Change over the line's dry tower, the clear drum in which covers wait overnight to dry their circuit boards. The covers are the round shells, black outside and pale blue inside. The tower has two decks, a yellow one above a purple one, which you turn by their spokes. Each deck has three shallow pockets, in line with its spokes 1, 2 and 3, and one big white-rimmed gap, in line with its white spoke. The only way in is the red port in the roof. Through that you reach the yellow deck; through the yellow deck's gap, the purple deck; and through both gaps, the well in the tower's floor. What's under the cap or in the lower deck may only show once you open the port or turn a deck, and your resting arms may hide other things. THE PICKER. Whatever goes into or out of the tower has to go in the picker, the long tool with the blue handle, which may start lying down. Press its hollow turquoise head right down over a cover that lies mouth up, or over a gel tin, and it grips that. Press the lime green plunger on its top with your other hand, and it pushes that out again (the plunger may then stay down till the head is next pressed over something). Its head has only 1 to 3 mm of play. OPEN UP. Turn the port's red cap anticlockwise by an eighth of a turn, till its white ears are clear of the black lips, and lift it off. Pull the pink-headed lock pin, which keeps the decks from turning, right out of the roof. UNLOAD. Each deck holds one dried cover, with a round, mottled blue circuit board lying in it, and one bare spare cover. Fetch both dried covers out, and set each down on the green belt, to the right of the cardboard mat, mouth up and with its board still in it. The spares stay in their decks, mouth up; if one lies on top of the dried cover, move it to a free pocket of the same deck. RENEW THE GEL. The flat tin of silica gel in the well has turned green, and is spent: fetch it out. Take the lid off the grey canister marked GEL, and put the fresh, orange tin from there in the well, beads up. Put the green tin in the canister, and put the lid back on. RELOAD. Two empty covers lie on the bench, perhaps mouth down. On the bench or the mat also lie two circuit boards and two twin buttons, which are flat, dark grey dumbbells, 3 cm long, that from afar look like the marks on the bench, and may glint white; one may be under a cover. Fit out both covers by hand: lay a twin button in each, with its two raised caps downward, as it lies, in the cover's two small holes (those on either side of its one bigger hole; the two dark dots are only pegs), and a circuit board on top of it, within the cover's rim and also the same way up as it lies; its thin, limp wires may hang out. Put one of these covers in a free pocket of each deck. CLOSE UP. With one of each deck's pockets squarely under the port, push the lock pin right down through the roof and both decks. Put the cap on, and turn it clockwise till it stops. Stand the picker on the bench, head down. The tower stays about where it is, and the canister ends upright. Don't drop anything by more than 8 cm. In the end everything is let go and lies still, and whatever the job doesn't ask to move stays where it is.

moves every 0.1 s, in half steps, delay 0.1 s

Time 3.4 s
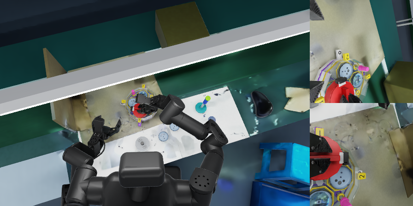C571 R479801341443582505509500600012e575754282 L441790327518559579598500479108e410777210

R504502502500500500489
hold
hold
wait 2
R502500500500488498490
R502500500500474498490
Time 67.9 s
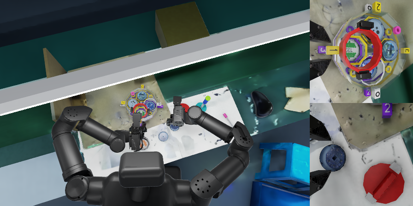C571 R537824321500600500600500495059e599735275 L481813322503584555600499496035e405724302

L496508506
hold
hold
hold
hold
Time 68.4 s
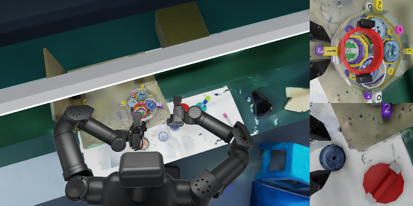C571 R537824321500600500600500495059e599735275 L481816323502584555600500496035e406723303

hold
L478498507500514502487
L457496512500530502487
L435494522500540504491
L431492526502546504500
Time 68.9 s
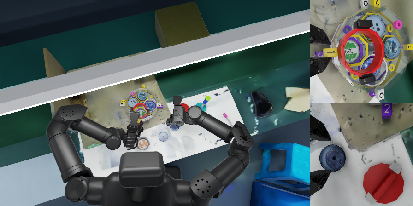C571 R537823321500600500600500495059e599735275 L477816324512584553598499479024e399717300

L430492534502548502500
L432494538502546502500
L434496546504544504500
L439496549504544504500
L443496555504544504500
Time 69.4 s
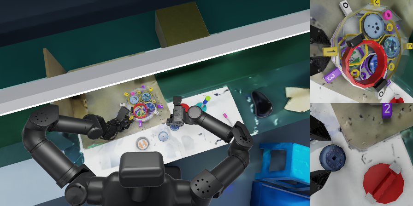C571 R537823321500600500600500495059e599735275 L465816329533584543581499441023e384702290

L447496559504544504500
L453498563504544502500
L457500564504546502500e504500504
L466500566504548502500e515510515
L472502568502548502500
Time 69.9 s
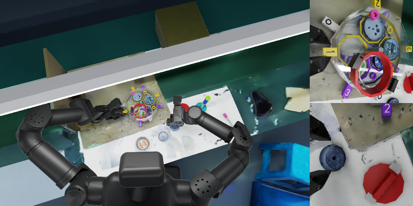C571 R537823321500600500600500495059e599735275 L454816341550584523542499409023e384697289

L482502567502550502500
L486502569504550502500
L493500556502542500500
L497500546502534500500
L497500526502518500500
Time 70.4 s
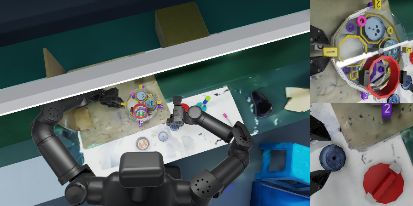C571 R537823321500600500600500495059e599735275 L451816355555584499499499400023e393703297

L499500510
hold
hold
hold
hold
L486480501500500500511
